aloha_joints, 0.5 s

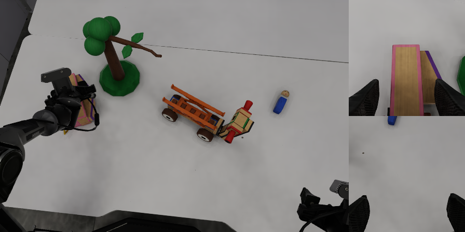R joints -7 43 -42 1 58 -3, 197 -326 259, 59 -5 -80, -9 -100 -1, 75. L joints -8 112 -54 -80 -24 53, 445 350 68, 62 34 -71, 48 -88 0, 55. Camera 108 -23 870, 34 5 -94, 15 -99 0
[-0.138, 1.951, -0.943, -1.398, -0.427, 0.929, 0.55, -0.127, 0.749, -0.735, 0.019, 1.014, -0.049, 0.75]

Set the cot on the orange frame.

[-0.128, 1.969, -0.956, -1.349, -0.414, 0.892, 0.56, -0.127, 0.749, -0.735, 0.019, 1.014, -0.049, 0.76]
